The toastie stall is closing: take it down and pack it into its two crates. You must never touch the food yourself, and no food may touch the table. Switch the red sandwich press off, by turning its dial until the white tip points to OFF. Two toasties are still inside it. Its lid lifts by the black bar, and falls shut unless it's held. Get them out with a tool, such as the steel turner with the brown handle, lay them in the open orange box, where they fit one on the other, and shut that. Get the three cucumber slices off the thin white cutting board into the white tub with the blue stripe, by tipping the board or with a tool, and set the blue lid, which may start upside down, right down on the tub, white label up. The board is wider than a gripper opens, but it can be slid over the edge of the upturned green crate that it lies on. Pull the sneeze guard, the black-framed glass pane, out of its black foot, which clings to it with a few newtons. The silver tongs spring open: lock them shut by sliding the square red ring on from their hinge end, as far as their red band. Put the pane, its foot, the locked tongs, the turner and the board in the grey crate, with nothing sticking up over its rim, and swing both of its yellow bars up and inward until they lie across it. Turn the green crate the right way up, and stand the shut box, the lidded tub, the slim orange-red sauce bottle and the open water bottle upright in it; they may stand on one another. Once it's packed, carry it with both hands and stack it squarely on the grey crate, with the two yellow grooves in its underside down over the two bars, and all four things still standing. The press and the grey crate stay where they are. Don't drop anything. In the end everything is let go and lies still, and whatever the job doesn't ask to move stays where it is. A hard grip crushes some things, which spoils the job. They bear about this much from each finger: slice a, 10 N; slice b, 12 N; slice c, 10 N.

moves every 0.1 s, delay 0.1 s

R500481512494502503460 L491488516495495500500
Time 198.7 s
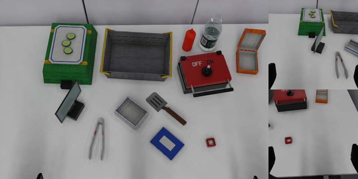C564 R587677276503553585600498499100 L437667278509544589600497492100

R501462524489503507460 L482475532491491499500
R500458533488504508460 L480471542491489500500
R499464537490505507474 L483472544494490500500
R501473537491506505488 L487478542495492501500
R501482526494504502500 L492485529498494500500
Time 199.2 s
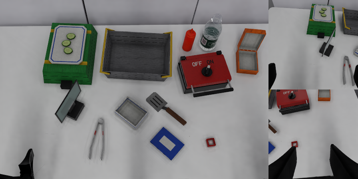C564 R586664288500566575600505495041 L431659291498557582600497505100

R500485528495504503500 L494487531498495501500
R498486534494505503500 L495488536498495502500
R497485541493505503500 L495487543497495502500
R498489530496504501500 L496490532499496501500
R498493531496504501500 L498493533499497502500
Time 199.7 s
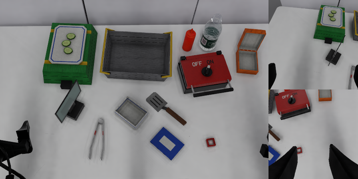C564 R585659301500574568599510489041 L429656304491562578599500511100

R496495536495504501500 L500495537499497502500
R495495543494504501500 L500495544498497502500
R497496532496503501500 L501495533
R496499532497503500500 L503498533500499502500
R494503536496504500500 L504501537499498502500
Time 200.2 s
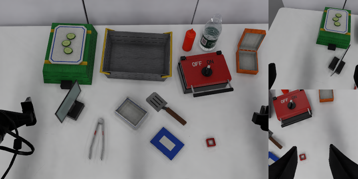C564 R583658313501579561598510485041 L428656317487565575599503515100

R492503542496504501500 L505502544499498503500
R495502531497503500500 L505501533
R494506531497503500500 L507503533500500502500
R492507534497503500500 L508506536
R490511540496504500500 L510508542500500502500
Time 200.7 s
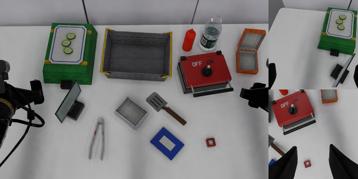C564 R579662327502584554597510480041 L430660331482568571598508517100

R493508530497503499500 L508505531
R493511529498503499500 L510507530500500502500
R492514531497503499500 L511510533500501502500
R490518536496504499500 L513514539500501502500
R493513527498503499500 L511510530
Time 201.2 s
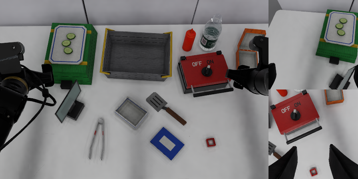C564 R574668340504588548597508476041 L432666344480570569598512517100

R492515526498503499500 L512512528501501501500
R491517528498503499500 L514514531501502502500
R489522533497504499500 L516518536500502502500
R492517525498503499500 L513513527
R492518523498503499500 L513515525500502501500
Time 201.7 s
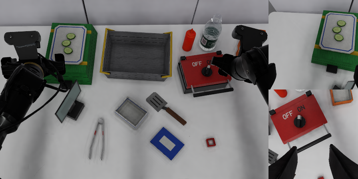C564 R570677351507591542596506471041 L436673355478571567598515516100

R491521525498503498500 L515518527
R489526528498503498500 L518523531500502502500
R493520521498502498500 L515517523
R492521520498502499500 L515518522501503501500
R491524521499503498500 L516521524501503501500
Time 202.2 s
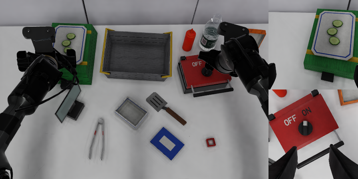C564 R565687359509592537595504469041 L440682364477572566597518515100

R490528522498503498500 L518524526500503501500
R492523517499502498500 L516519520
R497511511 L514516516
R500501507 L513514514501502500500
R502497505 L512513514
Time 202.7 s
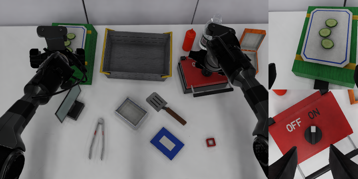C564 R562696363511594533594501467041 L445692371477573565597520512100

R502497505 L512512512501503500500
R502498504 L511509510
R502498504 L510507509
R502498503 L509505508
R501499502 L509505508501502500500
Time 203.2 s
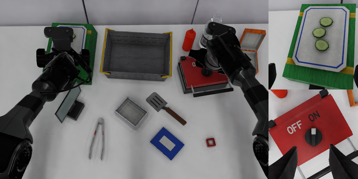C564 R562695364511593535594501466041 L447697374478573565597520511100

L509505507
L509505507
L508502506
L507500505
L506499504
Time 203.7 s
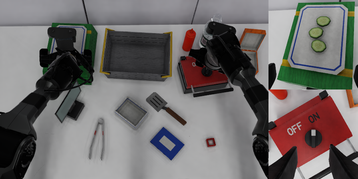C564 R562695365512593535594501466041 L448699375478573565597521510100

L506498503
L506498503
L506498503
L505499502
L503499502
L501500501
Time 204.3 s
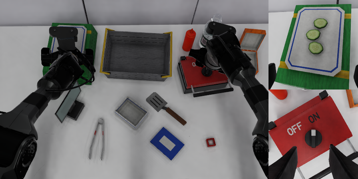C564 R562695365512593535594501466041 L449699376479572566597520509100

hold
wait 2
R502514504 L498509505
R503525507499501500500 L498515509
R503531507 L497518510
R505531504 L495516509
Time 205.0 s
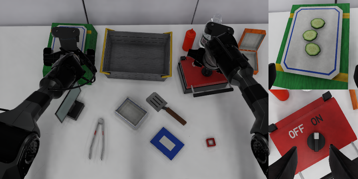C564 R562700367511593536594502467041 L450703378479572566598520508100

R507525504 L495514508
R507520504 L494512508
R507516503 L494511507
R506515502 L494509505
R506513501 L494508504
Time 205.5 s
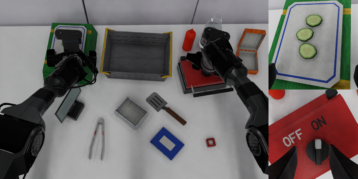C564 R562708369511593535594501466041 L450708381480572566598520508100

R506510500 L494504503
R505507498 L494505502
R505504497 L494506502
R505504497 L494508501
R505504497 L494507501
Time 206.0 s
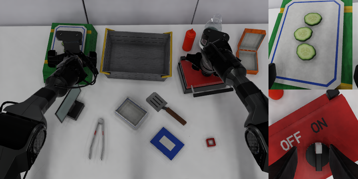C564 R563709370511593536594501466041 L450711382480572566598520508100

R505504497 L494504500
R504502498 L494503499
R502501499 L494502499
L494502499
L494502499
